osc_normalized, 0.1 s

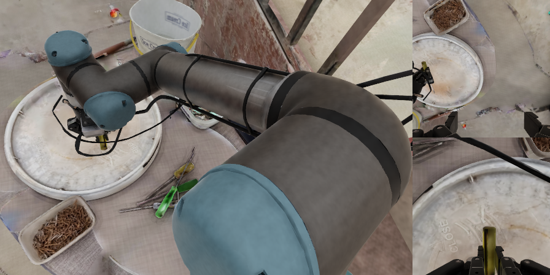R 497 96 73, -1 0 -100, -4 100 0, 17. L 375 357 411, 47 0 -88, 0 100 0, 87. Camera 78 -2 759, 45 -23 -86, -25 -96 13

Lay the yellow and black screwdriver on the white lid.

[0.000, 0.000, 0.000, 0.006, -0.002, 0.001, 1.00, 0.000, 0.000, 0.000, 0.000, 0.000, 0.000, -1.00]
